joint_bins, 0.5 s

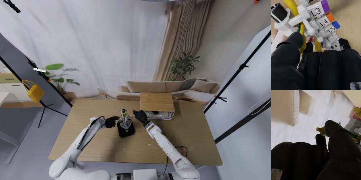R joints -70 -69 53 -91 -84 -1 -17, 554 17 277, 51 67 -54, -59 -18 -79, 13, tips 7 -133 204, 13 -148 193, -20 -127 106, -7 -125 94, 13 -116 90. L joints 47 -27 -42 -102 -122 47 39, 514 180 271, 61 -79 1, 3 0 -100, 13, tips -10 142 203, 6 157 195, -19 130 105, -5 128 94, 12 123 87. Camera -52 61 1270, 67 -4 -74, -5 -100 1

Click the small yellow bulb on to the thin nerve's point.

128 128 128 128 128 128 128 8 128 128 128 128 128 128 128 128 128 128 128 128 128 128 128 117 123 140 129 123 123 135 10 128 128 128 128 128 128 128 128 128 128 128 128 128 128 128
